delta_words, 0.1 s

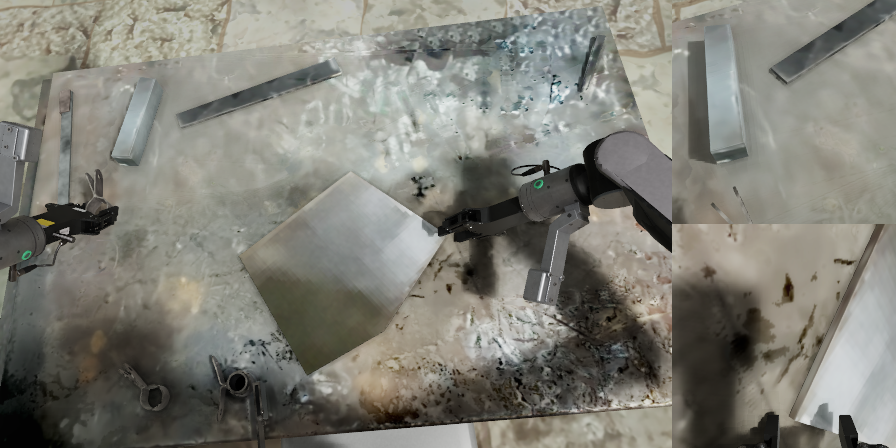R 129 789 294, -66 75 2, -75 -66 2, 37. L -438 719 324, 18 79 59, 95 0 -30, 37. Camera 820, -8 93 37, 100 8 0

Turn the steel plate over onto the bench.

R right 12 up 2 near 1 tipaway 0 open 1 L right 0 tipaway 0 close 37
